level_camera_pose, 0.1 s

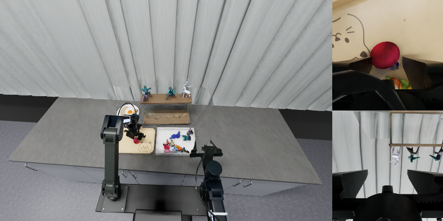R 209 710 347, -1 6 100, -100 1 -1, 84. L -238 961 495, 1 100 -8, -94 4 34, 49. Camera 987, 0 77 63, 100 0 0
R552678337499506600400501499084 L441740374501600492406504534049

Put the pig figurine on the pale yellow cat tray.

L442733373501600491406504533051
